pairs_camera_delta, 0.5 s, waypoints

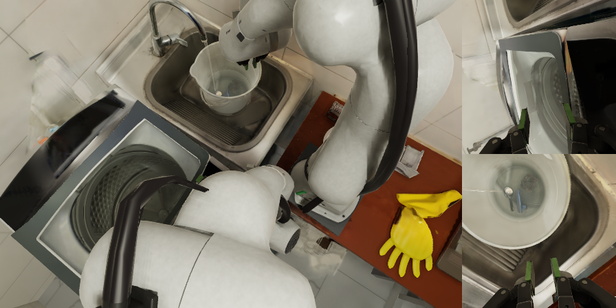R 67 -310 1006, 0 28 96, 96 -26 8, 27. L -84 91 906, -67 -33 66, 43 55 72, 49. Camera 1052, 0 -28 -96

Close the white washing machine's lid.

R: grip=-1 | L: position x=+2 y=+2 z=+4 rotation rx=-0.5 ry=+0.6 rz=-0.2 grip=+1
